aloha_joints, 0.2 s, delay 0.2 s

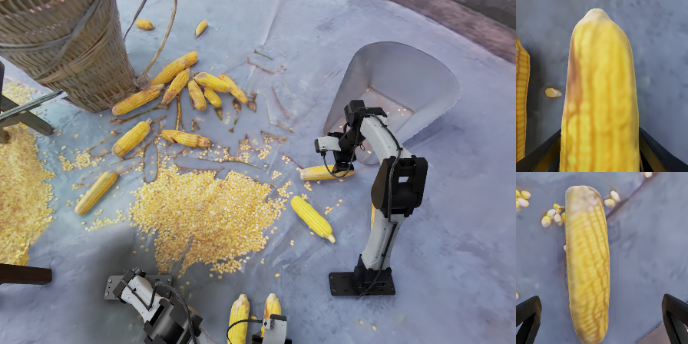R joints 2 120 103 -71 -15 -93, 412 -296 97, 3 26 -97, 100 7 5, 98. L joints -119 138 118 -82 -29 -116, -137 -55 44, 51 -7 -85, -12 -99 1, 56. Camera -114 -7 930, 50 -2 -87, -2 -100 1
[-2.082, 2.415, 2.053, -1.429, -0.500, -2.023, 0.57, 0.026, 2.091, 1.799, -1.235, -0.262, -1.621, 1.00]

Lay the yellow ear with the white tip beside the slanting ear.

[-2.081, 2.405, 1.977, -1.364, -0.501, -2.022, 0.15, 0.031, 2.152, 1.605, -1.033, -0.263, -1.621, 1.00]
